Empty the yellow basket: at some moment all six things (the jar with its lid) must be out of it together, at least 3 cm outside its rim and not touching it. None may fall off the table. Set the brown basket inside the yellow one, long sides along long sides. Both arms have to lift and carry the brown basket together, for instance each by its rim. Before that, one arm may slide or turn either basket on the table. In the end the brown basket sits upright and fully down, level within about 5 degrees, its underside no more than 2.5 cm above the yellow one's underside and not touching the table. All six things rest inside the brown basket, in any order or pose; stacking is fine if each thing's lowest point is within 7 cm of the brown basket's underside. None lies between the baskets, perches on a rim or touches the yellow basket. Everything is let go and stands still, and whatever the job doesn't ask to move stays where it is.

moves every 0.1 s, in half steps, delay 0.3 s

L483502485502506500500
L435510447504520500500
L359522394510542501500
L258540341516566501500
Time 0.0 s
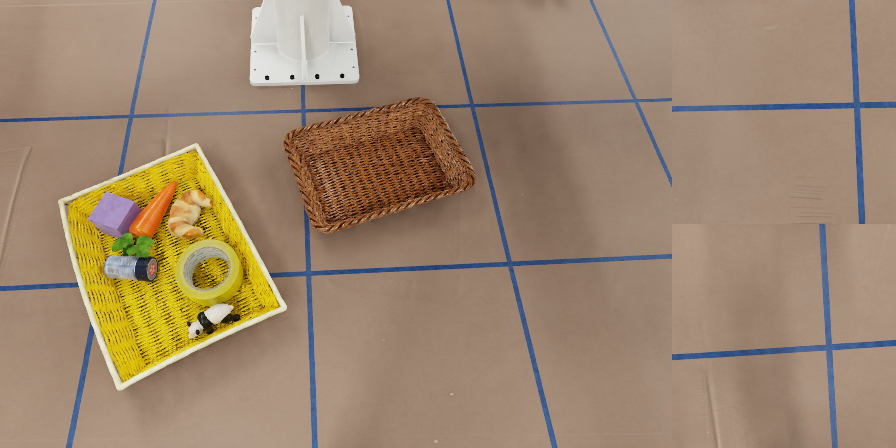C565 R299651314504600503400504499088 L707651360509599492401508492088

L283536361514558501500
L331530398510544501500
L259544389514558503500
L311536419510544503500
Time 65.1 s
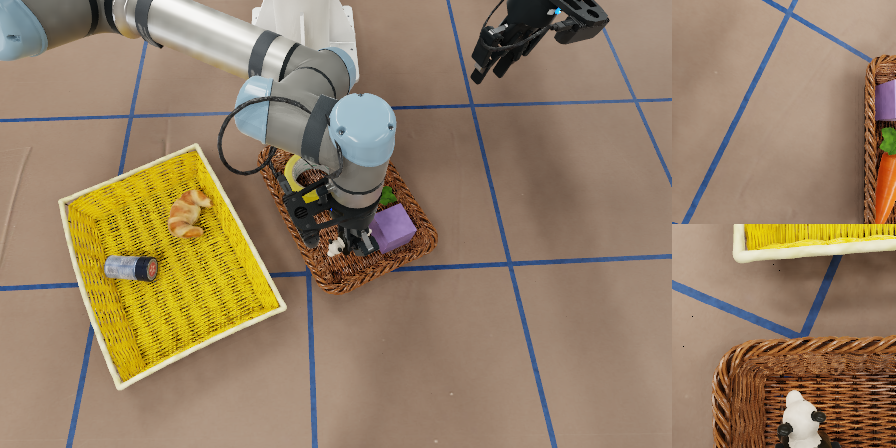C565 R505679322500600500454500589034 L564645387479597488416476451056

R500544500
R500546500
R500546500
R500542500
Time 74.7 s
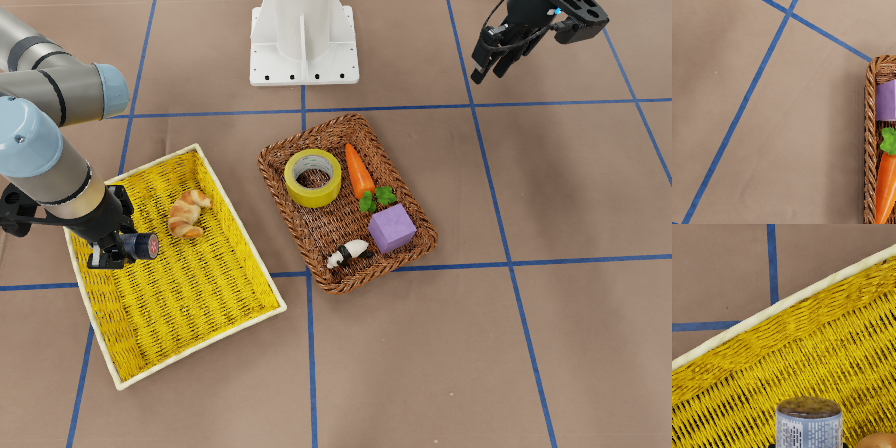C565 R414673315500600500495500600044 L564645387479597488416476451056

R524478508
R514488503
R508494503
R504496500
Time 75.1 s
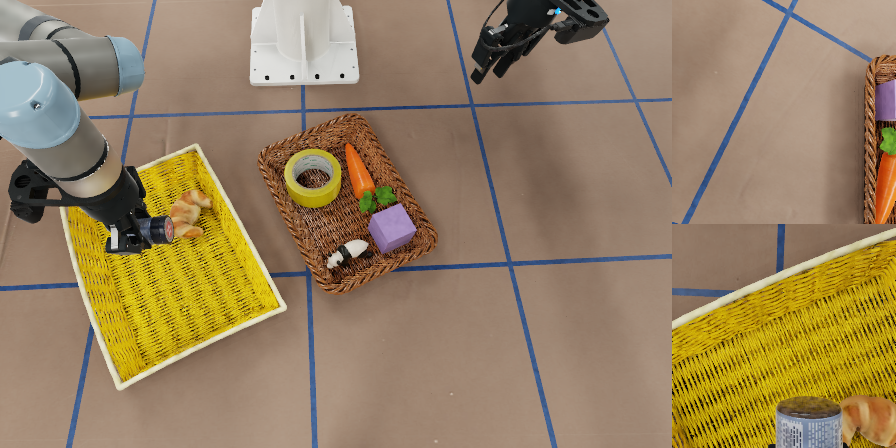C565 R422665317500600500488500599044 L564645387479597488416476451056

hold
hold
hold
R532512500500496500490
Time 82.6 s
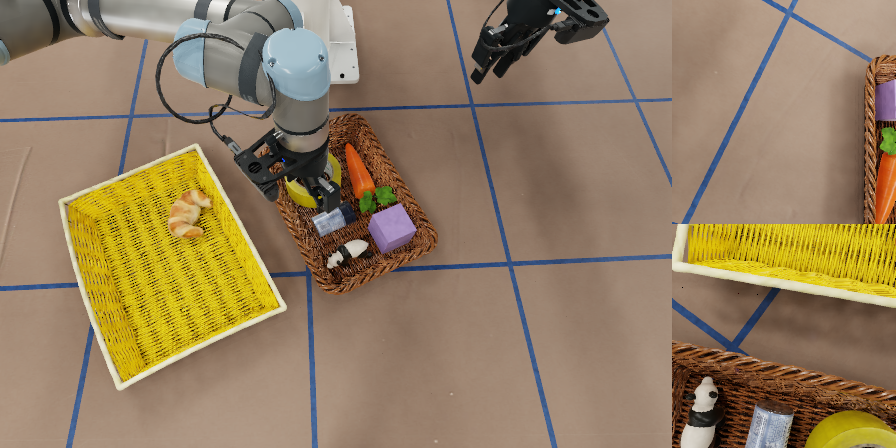C565 R486673340500600500434500575081 L564645387479597488416476451056

R290526518500456500500
R274514529500450500500
R275500539500450500500
R282490545500452500500
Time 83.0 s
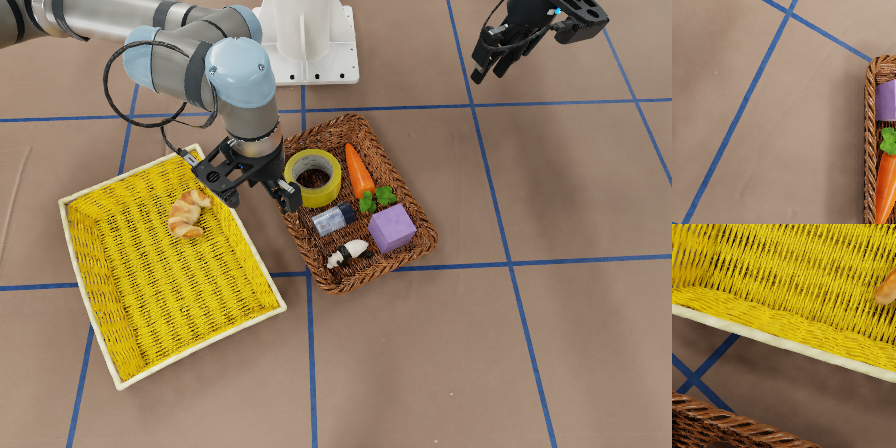C565 R465677341500600500423500564081 L564645387479597488416476451056

R319486542500460500500
R376486532500472500500
R426490521500482500500
R463494512498490500500
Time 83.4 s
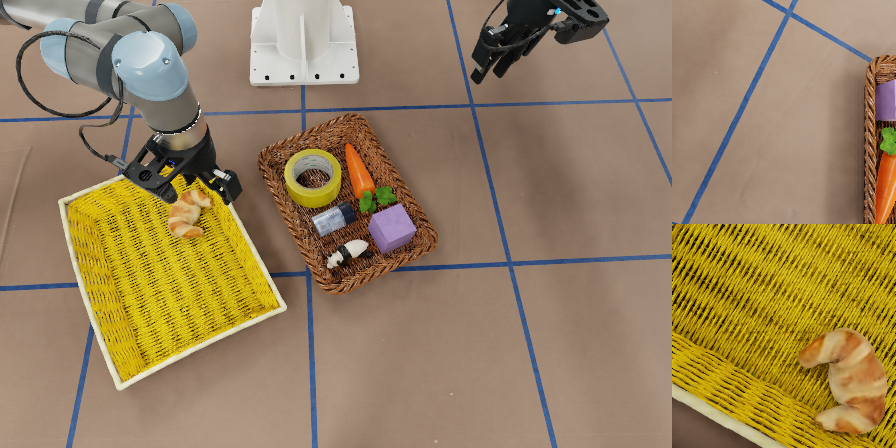C565 R442678344500600500413500549081 L564645387479597488416476451056

R484498505
R494498502
hold
hold
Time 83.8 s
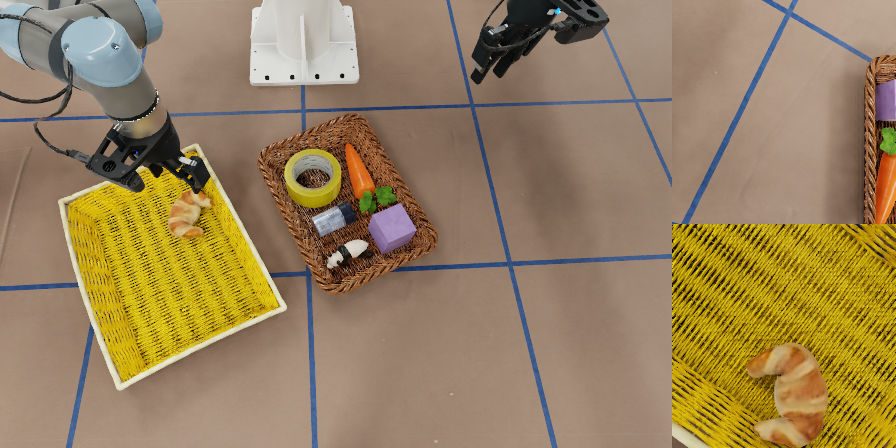C565 R427677348500600500408500539081 L564645387479597488416476451056

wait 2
R499508492
R495516484500502500500
R492524475
R488528467502504500500
R490534471
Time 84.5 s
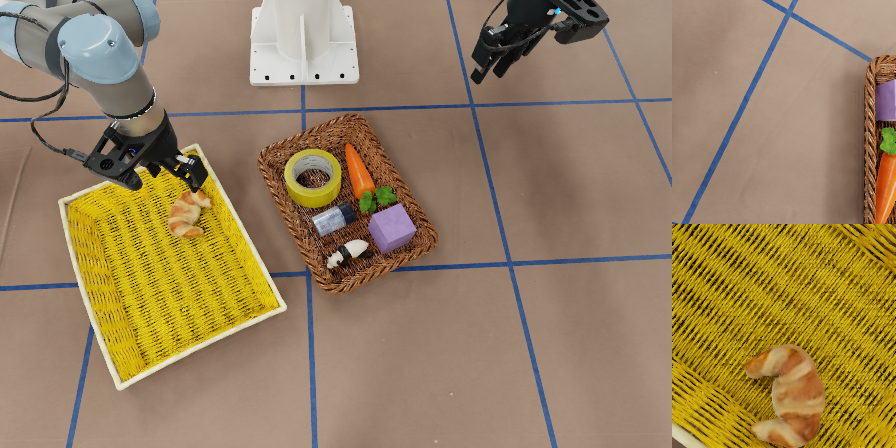C565 R426677347500600500407500538081 L564645387479597488416476451056

R494538476
R497542482
R499544486
R499546488
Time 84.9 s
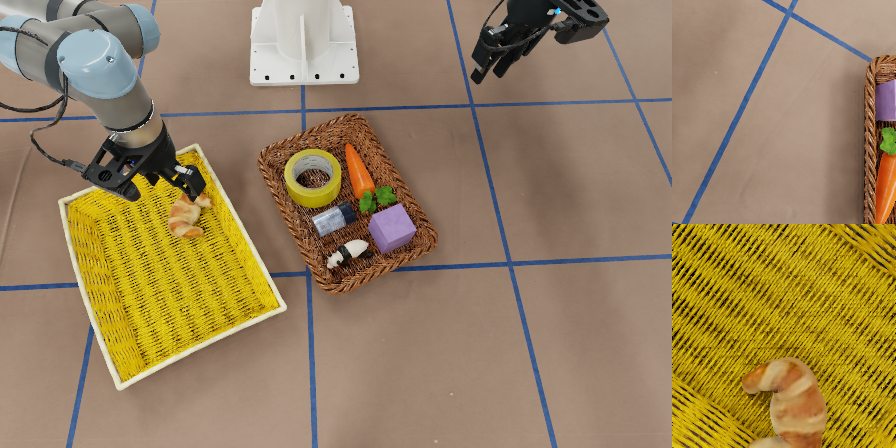C565 R425680344500600500408500539081 L564645387479597488416476451056

R501548490
R501548492500502498500
R500548494
R500548496
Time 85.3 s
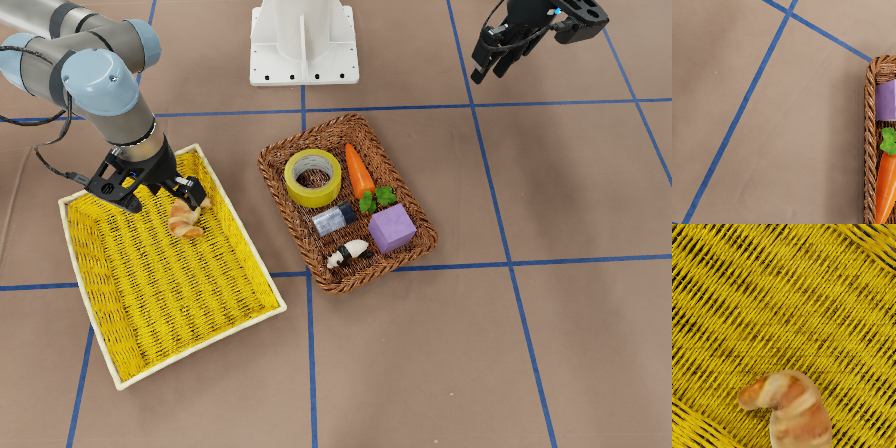C565 R424685343500600500408500539081 L564645387479597488416476451056

R500550498
R498548498
R498544500
R498538500
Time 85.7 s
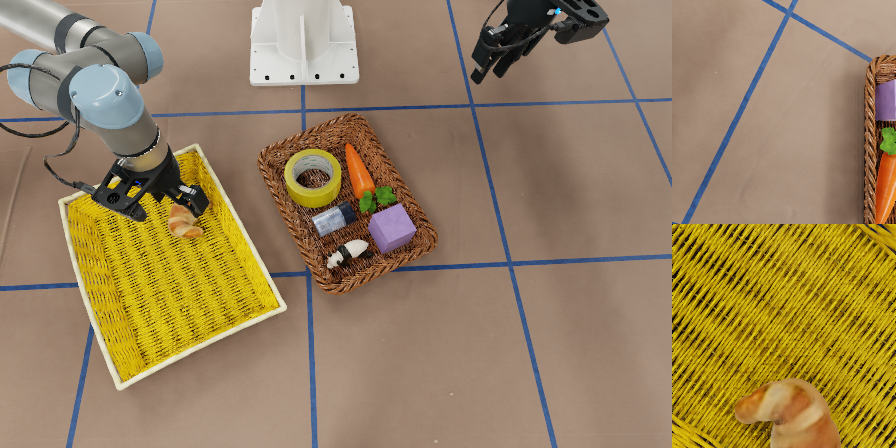C565 R424691342501600500408501540081 L564645387479597488416476451056

R498528500500500502460
R500518500500500502460
R500510500500500502460
R502506500
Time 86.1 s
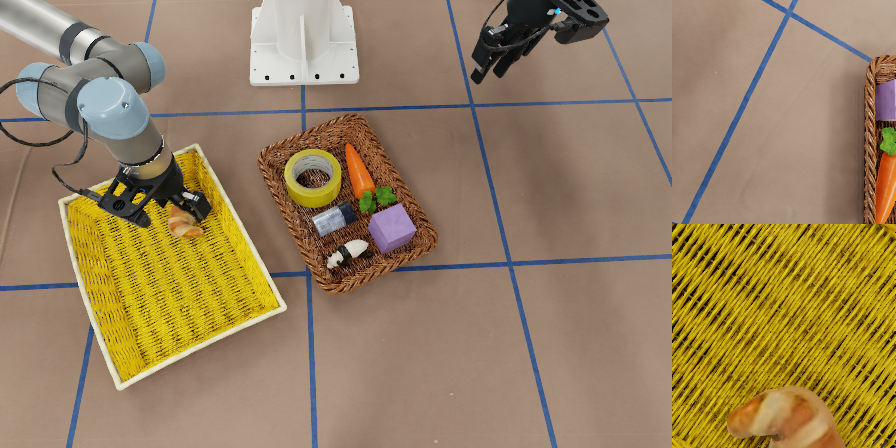C565 R424696342501600500408501540081 L564645387479597488416476451056

R502502500500500500460
R502502500500502500460
R502502500500502500460
R502502500500502500460
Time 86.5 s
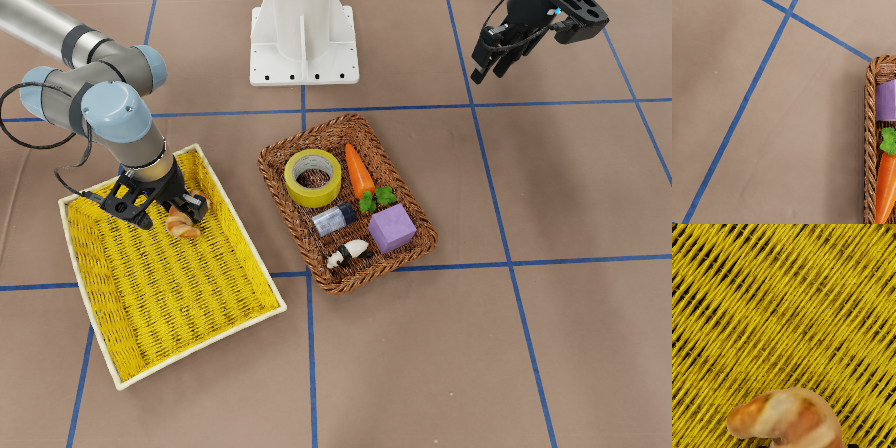C565 R424698342500600500408500540058 L564645387479597488416476451056

R500476498500500500460
R500448498
R510404501500494500490
R518368503500488500490
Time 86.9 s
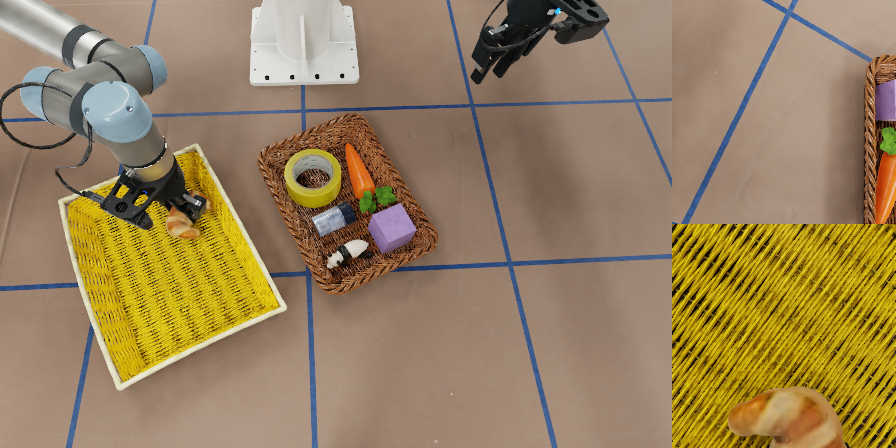C565 R424698342500600500408500540046 L564645387479597488416476451056

R547356513500474500490
R573354521500460498490
R582374526500458498490
R582394526500460498490
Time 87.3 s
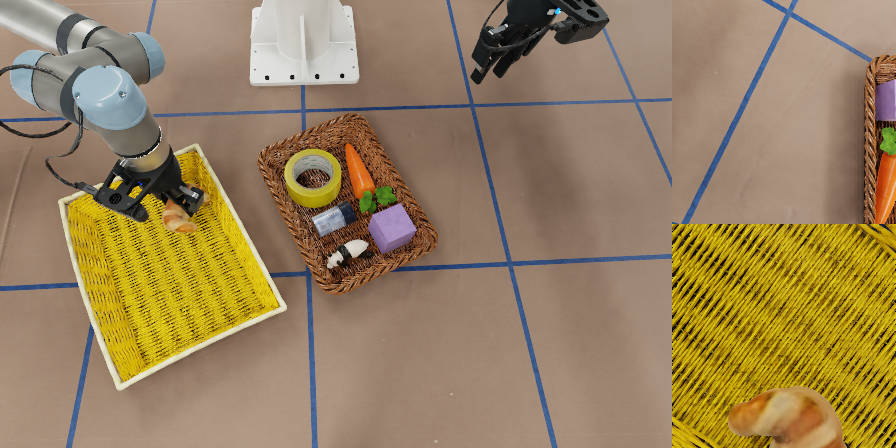C565 R425689342500600500408500538046 L564645387479597488416476451056

R561426518500472500490
R541454513500482500490
R524474508500490500490
R512486503
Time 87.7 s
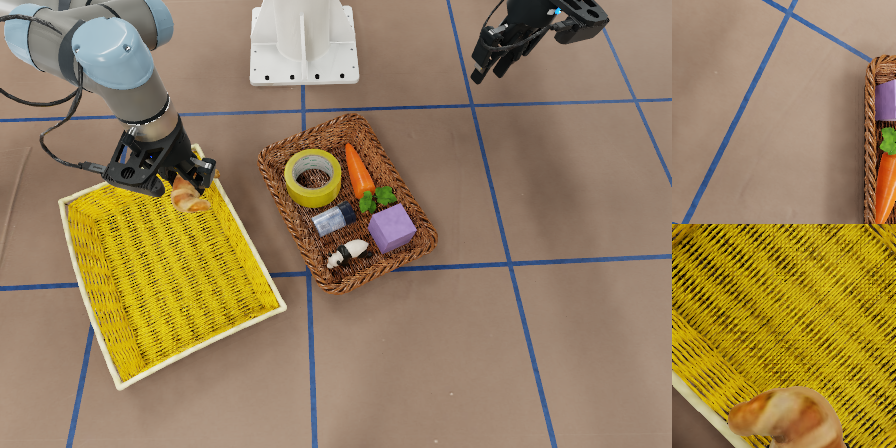C565 R434673344500600500403500523046 L564645387479597488416476451056

R508492503
R504496500
R504496500
hold
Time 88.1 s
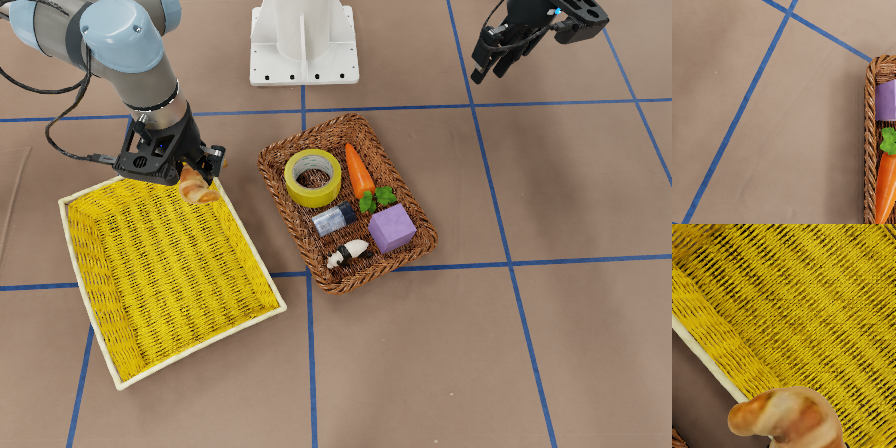C565 R437669346500600500402500517046 L564645387479597488416476451056

hold
R528508504500490500490
R597532517500468500490
R686556541500438502490
R766572570500414502490
R730560566500426500490
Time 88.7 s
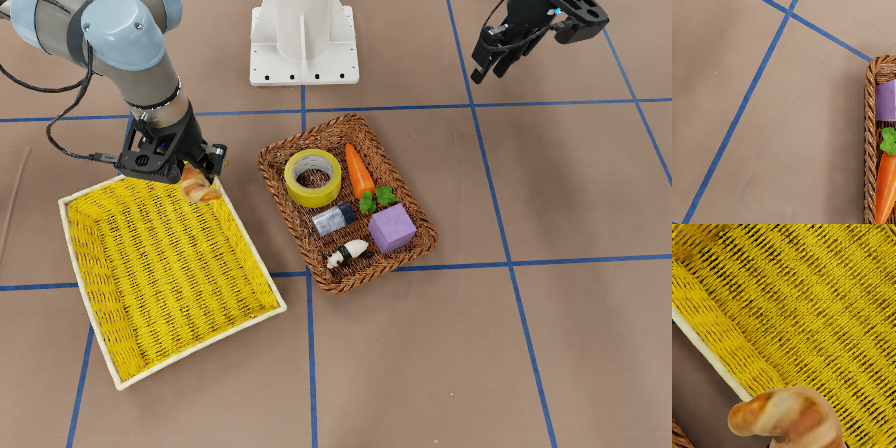C565 R439669346500600500401500516046 L564645387479597488416476451056

R741554583500422500490
R699540578500436500490
R644526560500454500490
R593516540500470500490
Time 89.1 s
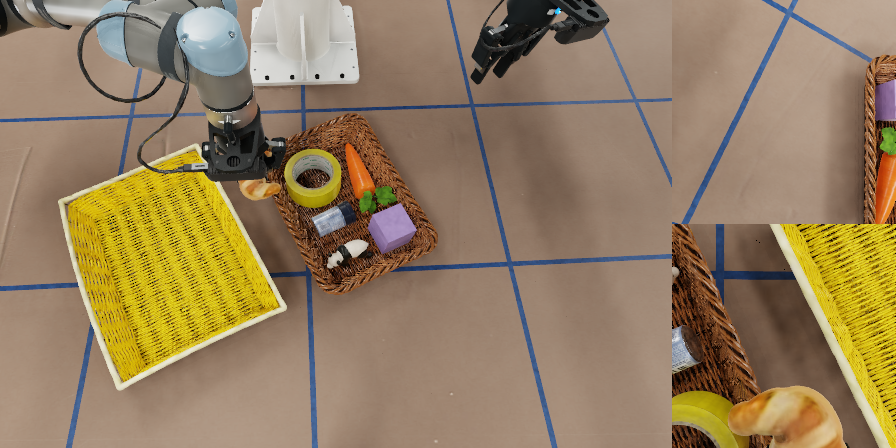C565 R460675351500600500400500491046 L564645387479597488416476451056

R551508523500484500490
R525504512500492500490
R512502505
R506502502
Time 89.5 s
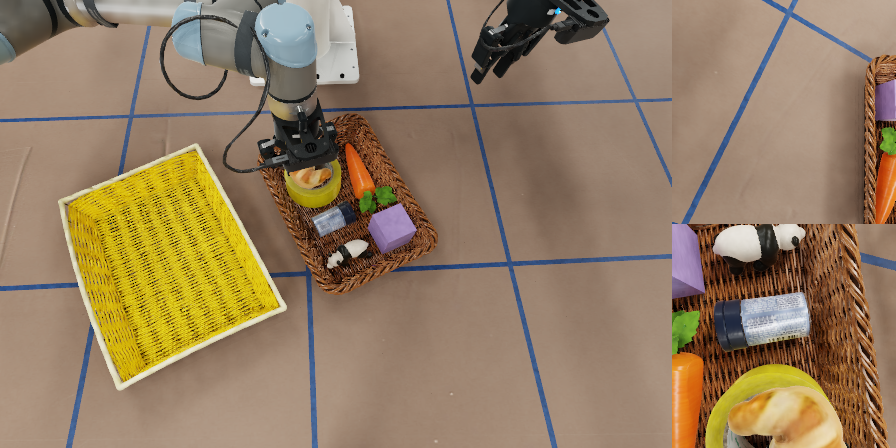C565 R483680359500600500406500466046 L564645387479597488416476451056

hold
hold
hold
hold
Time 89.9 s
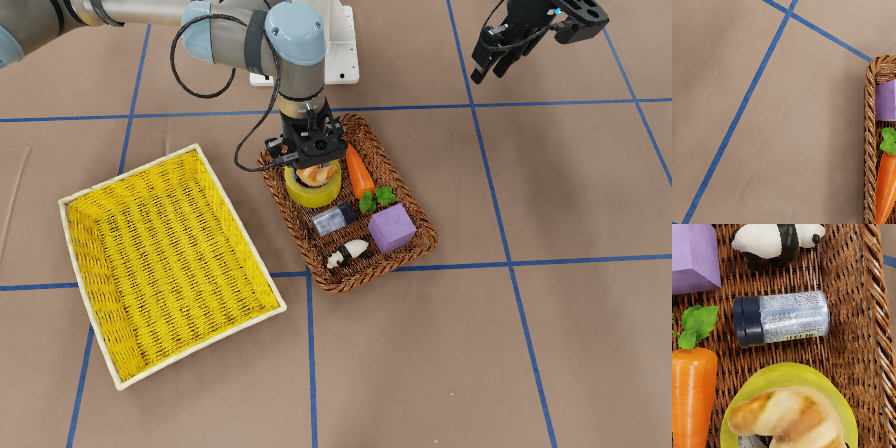C565 R485680360500600500407500464046 L564645387479597488416476451056

hold
R500510500
R502522500
R502526500
R502528500
R500526500
R500524500
R498518500
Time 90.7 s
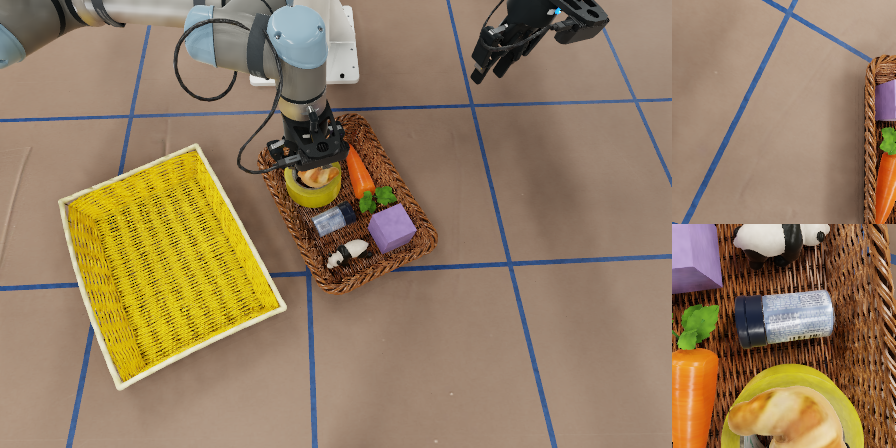C565 R486682360500600500407500463046 L564645387479597488416476451056

R498512500
R496508500502502500519
R496506500502502500519
R496504502502502500519
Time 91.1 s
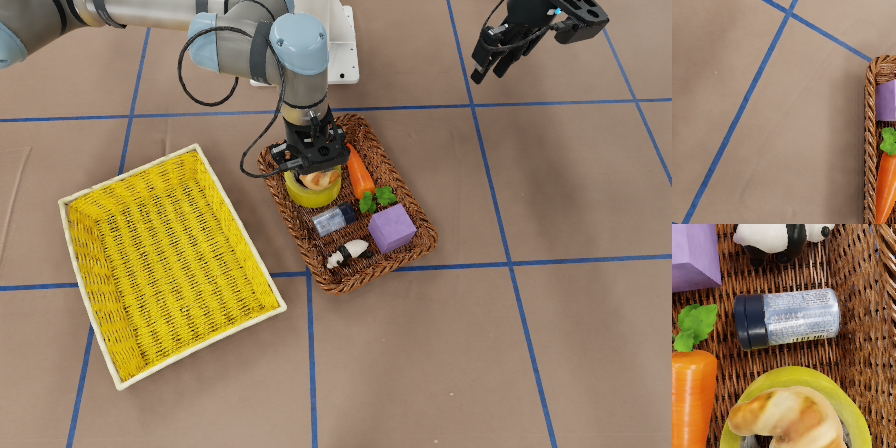C565 R486684360500600500407500463046 L564645387479597488416476451056

R496504500500502500519
R496482500500502500519
R494462498500500500506
R491430487500500500490
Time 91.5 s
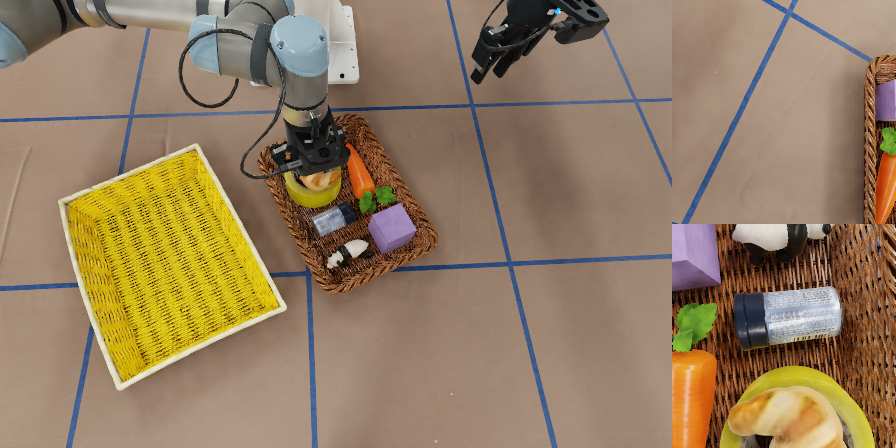C565 R486685361500600500407500464052 L564645387479597488416476451056

R488404473500500500490
R486404463500500500490
R485410457
R486436465500500500495
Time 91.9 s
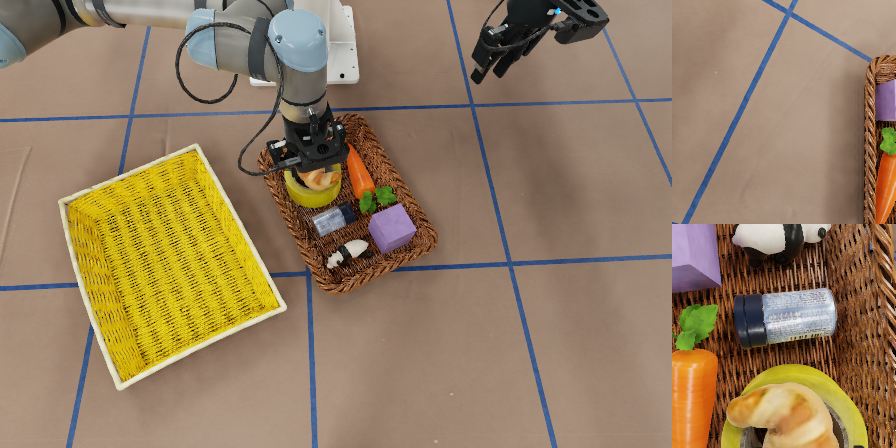C565 R486681360500600500407500464065 L564645387479597488416476451056

R490458475
R493476485
R497486492
R498492496
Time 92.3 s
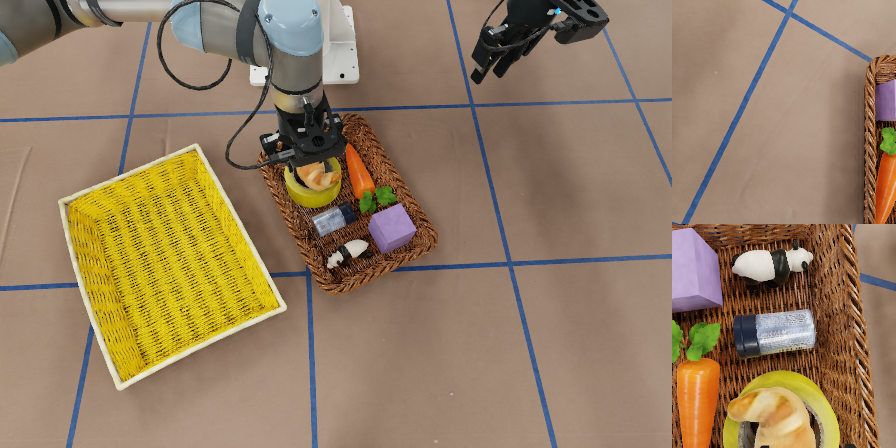C565 R484671356500600500407500464054 L564645387479597488416476451056

R500496498
hold
hold
hold
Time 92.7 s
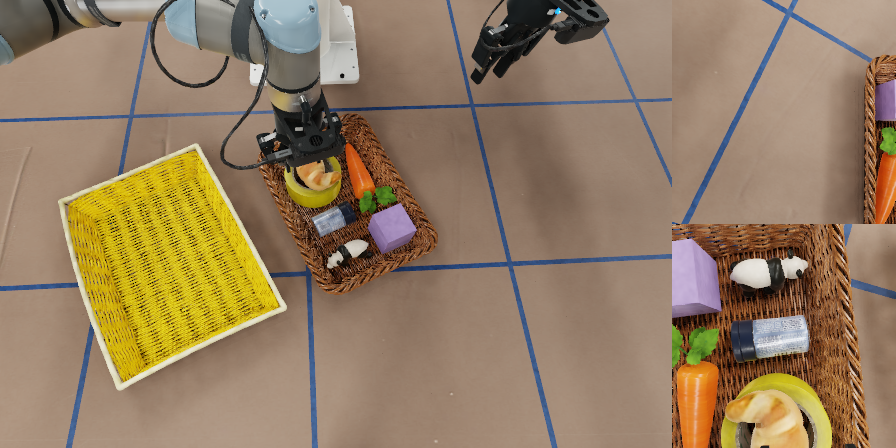C565 R484669355500600500407500464054 L564645387479597488416476451056

R497504488502500496500
R485518461507496486500
R467532424514490475500
R441542394516484465500
R426540383517480461500
R427532397514480465500
R441520426510484475500
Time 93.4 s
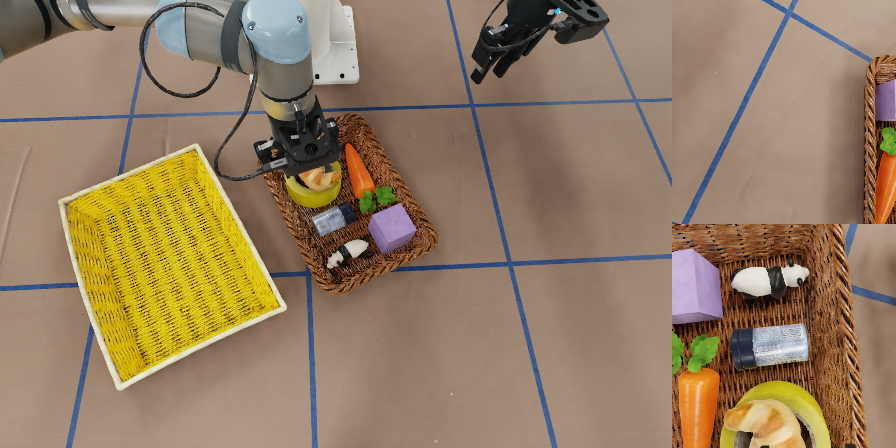C565 R483670350505600503408506462054 L564645387479597488416476451056

R459514455507490484500
R474508476503494492500
R485506489
R490506495
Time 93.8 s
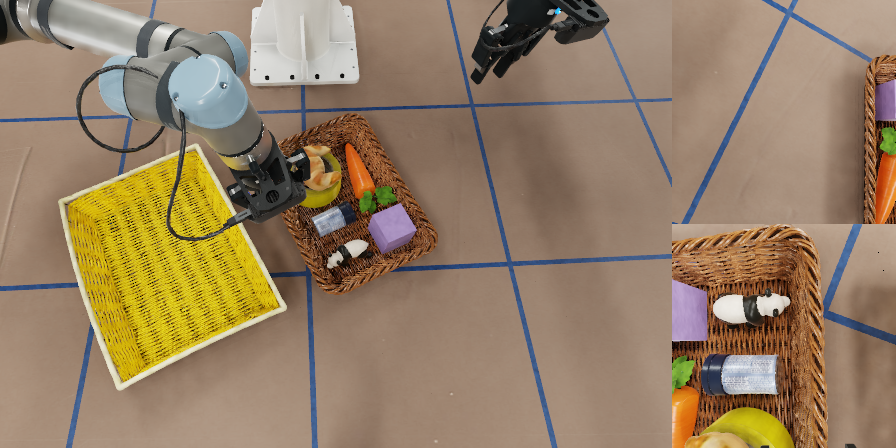C565 R476674338519598510413522456054 L564645387479597488416476451056

R492506497
R494506498
R494506500
R496504500
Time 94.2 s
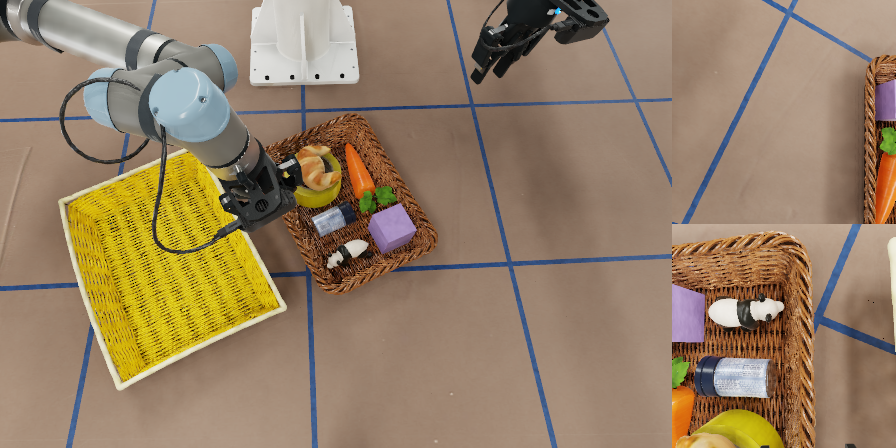C565 R474674336522597511414524455054 L564645387479597488416476451056

hold
hold
hold
L489514489500502502500
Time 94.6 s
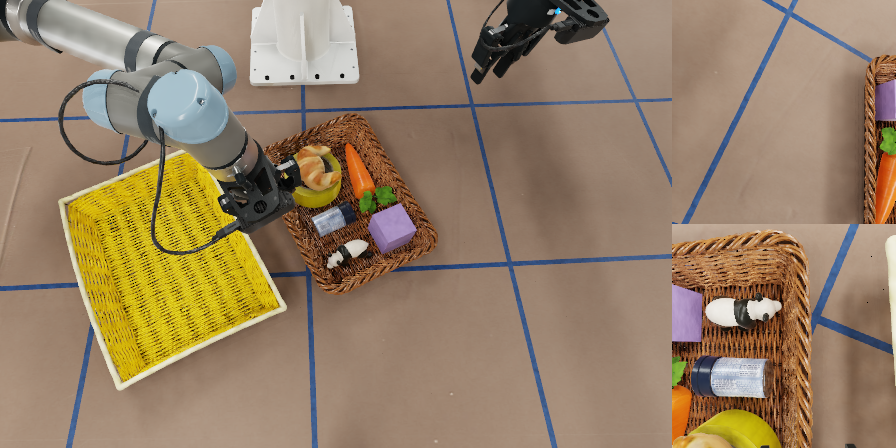C565 R473674336522597511414524455054 L564645387479597488416476451056

L456552463
L409602428500506502500
L355644398500508500500
L314668381500508500500
L342634405500506500500
L339620417500506500500
L368590439
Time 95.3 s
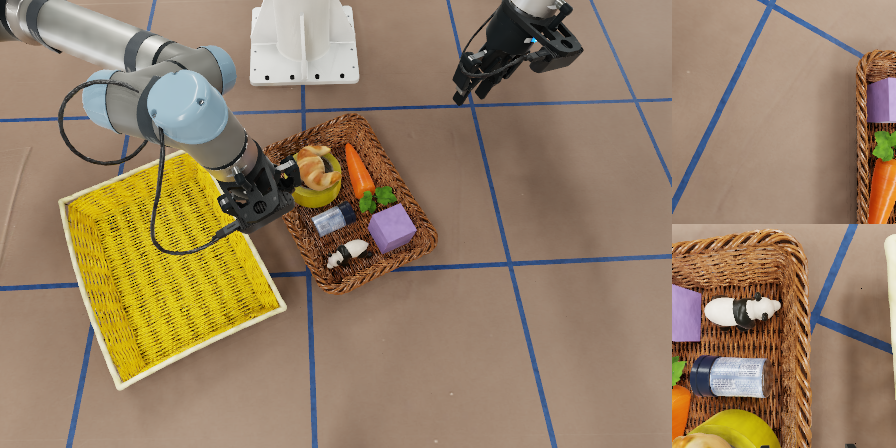C565 R473675336521597511414524455054 L555656379479597489416476452056

L403562457
L438538474
L465520486
L482510495
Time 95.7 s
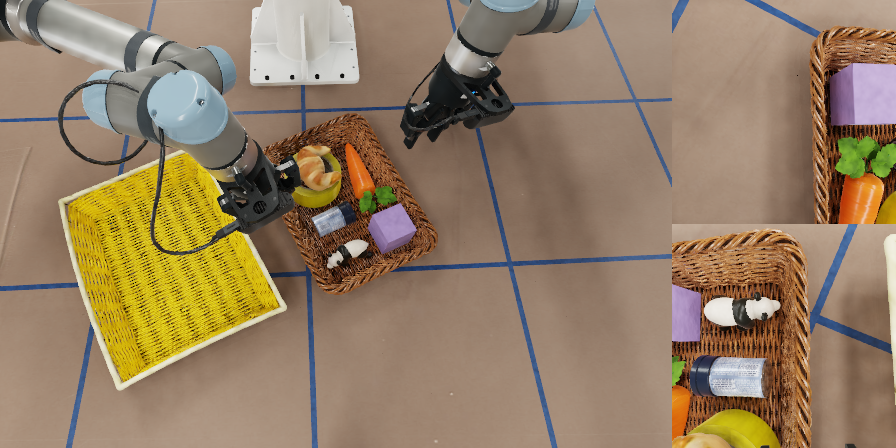C565 R473675336521597511414524455054 L537671368478597489414476454056

L490506497
L494502500
hold
hold
